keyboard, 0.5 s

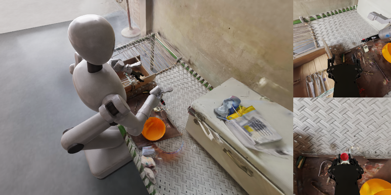R 161 1105 773, 34 92 21, 52 1 -85, 30. L -35 961 958, 78 62 5, 7 0 -100, 68. Camera 1181, 0 80 60, 100 -1 0

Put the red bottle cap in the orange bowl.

R> a20 r15 s49 k1 x12
